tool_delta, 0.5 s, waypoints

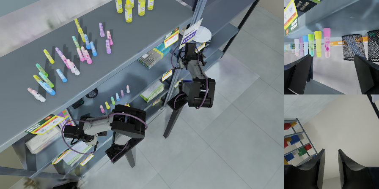R 393 845 720, 58 63 52, -20 -51 84, 24. L -250 895 362, -1 79 62, -100 -4 4, 83. Camera 967, 0 87 49, 100 0 0

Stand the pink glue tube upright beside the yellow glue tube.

R500500500500500500499 L493491484504500502504
